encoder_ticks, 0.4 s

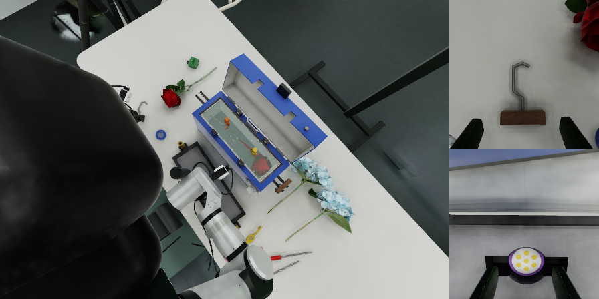R joints -48 -29 82 -107 -20 82 5, 167 -48 50, 14 0 -99, -1 -100 0, 57. L joints 39 20 -2 -117 -6 35 39, 73 382 53, 39 27 -88, 57 -82 0, 82. Camera 202 -124 894, 12 18 -98, 82 -58 0
1505,1714,2979,835,1816,2981,2105,57,2493,2275,2025,722,1980,2450,2493,82

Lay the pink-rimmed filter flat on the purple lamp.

1504,1698,2973,778,1812,3023,2122,64,2493,2275,2025,722,1980,2450,2493,82
